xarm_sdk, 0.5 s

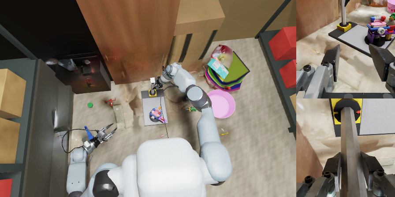R 618 -41 159, -1 51 -86, -100 0 1, 27. L 319 270 229, 62 -73 -29, -76 -65 0, 41. Camera 51 38 1493, 34 -2 -94, -11 -99 -1
right.set_servo_cartesian([617.7, -41.5, 159.4, 179.5, 30.6, -90.3])
right.set_gripper_position(228)
left.set_servo_cartesian([318.7, 270.4, 229.0, -179.3, -73.0, -50.4])
left.set_gripper_position(344)

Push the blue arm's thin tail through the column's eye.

right.set_servo_cartesian([616.5, -52.3, 176.6, 179.3, 30.8, -90.5])
right.set_gripper_position(292)
left.set_servo_cartesian([290.3, 323.5, 186.9, -185.0, -69.4, -23.7])
left.set_gripper_position(457)
